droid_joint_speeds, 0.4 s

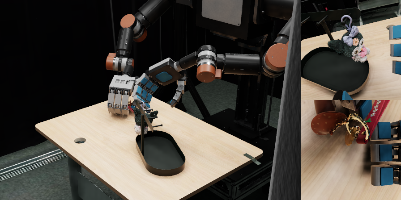R joints 138 -74 -10 44 -112 -37 -1, 473 -184 6, -1 0 -100, -99 -14 1, 10, tips -100 -72 131, -86 -90 120, -61 -106 117, -34 -120 111. L joints -137 -95 -34 56 -66 -40 -90, 479 47 141, 63 50 -59, 56 -82 -10, 86, tips -102 52 142, -126 157 144, -95 169 143, -64 180 139. Camera 1582 1262 917, -59 -69 -42, -76 65 0

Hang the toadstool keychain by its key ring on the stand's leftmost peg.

[0.00, 0.02, 0.01, 0.03, 0.00, 0.02, -0.02, 1.00, 0.002, -0.005, -0.004, 0.006, 0.010, -0.010, 0.022, 0.040, -0.050, 0.019, 0.038, -0.051, 0.00, 0.00, 0.00, 0.00, 0.00, 0.00, 0.00, 0.38, 0.000, 0.000, 0.000, 0.000, 0.000, 0.000, 0.000, 0.000, 0.000, 0.000, 0.000, 0.000]
